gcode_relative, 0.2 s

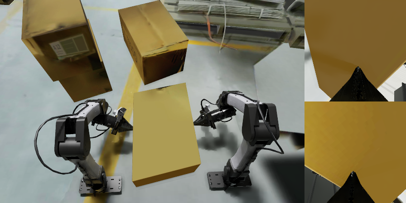R 241 -161 145, -17 92 -34, -54 -38 -75, 0. L 236 153 135, -17 -89 -42, 24 -45 86, 0. Camera -140 49 940, 55 0 -83, -4 -100 -2

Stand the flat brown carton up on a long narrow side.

T1 G91 G1 X7.4 Y-2.4 Z11.2 A2.6 B1.9 C-2.6 S0.2
T2 G91 G1 X3.5 Y-6.2 Z17.9 A-1.6 B-5.1 C0.6 S0.0
